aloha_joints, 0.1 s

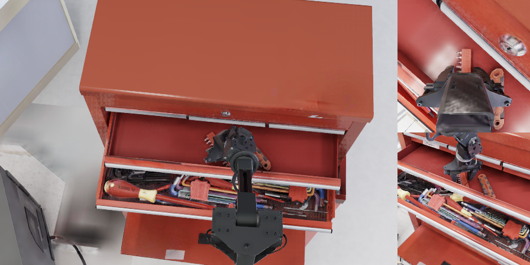R joints -1 13 29 27 33 -61, 338 37 174, 31 25 -92, 63 -77 0, 33. Camera -112 57 1305, 39 2 -92, 6 -100 0
[-0.009, 0.234, 0.505, 0.477, 0.579, -1.065, 0.65]

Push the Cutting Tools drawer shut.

[-0.015, 0.235, 0.514, 0.491, 0.572, -1.079, 0.66]
